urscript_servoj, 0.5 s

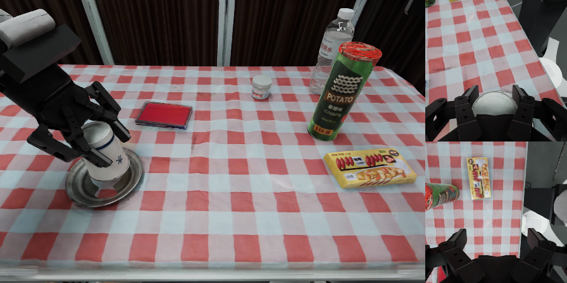R joints -1 -39 1 -154 -1 112 44, 321 -253 303, -5 -2 -100, -100 -2 5, 85. L joints 13 5 -14 -152 -51 129 104, 348 132 98, -19 -61 -77, -96 29 1, 50. Camera 90 -23 377, 69 -2 -72, -2 -100 2
servoj([-0.0117, -0.6887, 0.0112, -2.6928, -0.0102, 1.9532, 0.7655]) # right
rq_move(0) # right
servoj([0.2341, 0.0800, -0.2476, -2.6488, -0.8973, 2.2598, 1.8157]) # left
rq_move(106) # left

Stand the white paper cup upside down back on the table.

servoj([0.2098, 0.0772, -0.2742, -2.6454, -0.9289, 2.2755, 1.7934]) # left
